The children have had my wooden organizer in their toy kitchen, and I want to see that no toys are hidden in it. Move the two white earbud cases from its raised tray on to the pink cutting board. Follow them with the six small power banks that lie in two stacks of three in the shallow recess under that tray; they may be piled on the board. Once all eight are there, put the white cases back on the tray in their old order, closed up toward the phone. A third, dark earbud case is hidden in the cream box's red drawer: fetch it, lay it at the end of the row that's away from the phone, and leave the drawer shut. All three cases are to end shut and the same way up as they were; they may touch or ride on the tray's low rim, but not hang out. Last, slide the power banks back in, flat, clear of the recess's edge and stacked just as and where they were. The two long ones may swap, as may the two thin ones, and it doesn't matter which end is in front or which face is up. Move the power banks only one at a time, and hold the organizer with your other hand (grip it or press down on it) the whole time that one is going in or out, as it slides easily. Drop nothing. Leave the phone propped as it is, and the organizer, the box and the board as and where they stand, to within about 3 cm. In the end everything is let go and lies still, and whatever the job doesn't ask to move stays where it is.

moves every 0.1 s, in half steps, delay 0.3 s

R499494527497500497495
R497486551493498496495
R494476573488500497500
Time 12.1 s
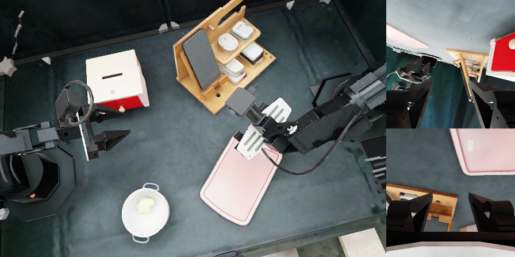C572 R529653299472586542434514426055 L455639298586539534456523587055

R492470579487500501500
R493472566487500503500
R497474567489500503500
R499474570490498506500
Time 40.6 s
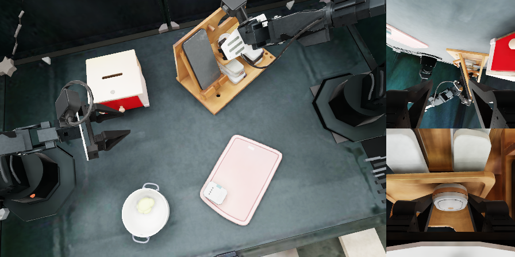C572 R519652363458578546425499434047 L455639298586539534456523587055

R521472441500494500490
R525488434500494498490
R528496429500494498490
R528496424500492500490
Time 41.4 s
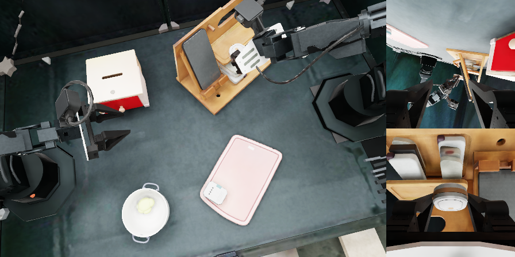C572 R526644346456578545427498432047 L455639298586539534456523587055

R529498425502492499490
R529500427502492499490
R523498425502492500490
R517496424500494500490
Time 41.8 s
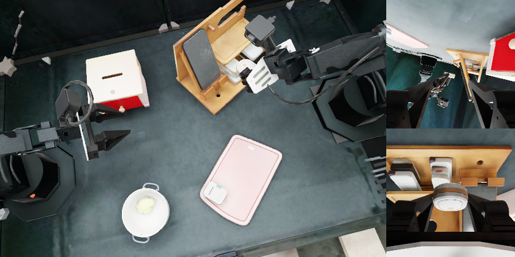C572 R531643333455578543429498429047 L455639298586539534456523587055

R514496421500492500490
R511498418500492500490
R507500415502492500490
R506500419502492500490
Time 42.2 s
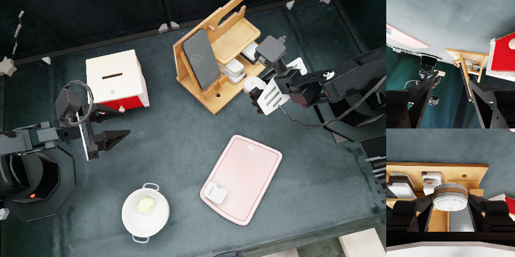C572 R534643320453578541432497427047 L455639298586539534456523587055

R502502420502492500490
R498506417500492498490
R496506420500492498490
R492506419500492500490
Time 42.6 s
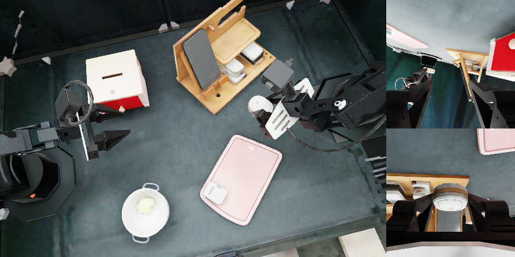C572 R536644306451578539435497424047 L455639298586539534456523587055

R488506417500492500490
R487506420500492500490
R485506420500494500490
R481506419502494500490
